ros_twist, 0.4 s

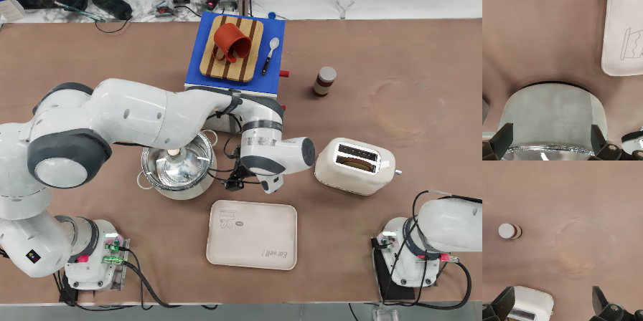R 506 -551 535, 7 -2 -100, -3 -100 2, 85. L 212 77 136, 14 61 -78, -98 21 -2, 85. Camera -89 23 1036, 35 0 -94, -1 -100 0

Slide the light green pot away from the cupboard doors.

right_twist: {linear: {x: 0.000, y: 0.000, z: 0.000}, angular: {x: 0.00, y: 0.00, z: 0.00}}
right_gripper: {position: 0.085}
left_twist: {linear: {x: -0.019, y: 0.001, z: -0.056}, angular: {x: 0.06, y: 0.02, z: -0.12}}
left_gripper: {position: 0.085}
